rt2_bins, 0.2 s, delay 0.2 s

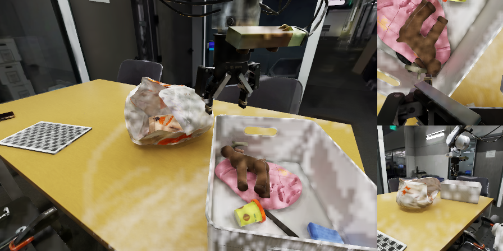R 553 -161 230, -1 3 -100, -86 51 2, 82. Camera 178 -340 409, 70 54 -47, 60 -80 -2

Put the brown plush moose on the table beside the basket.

0 133 123 125 127 128 135 0
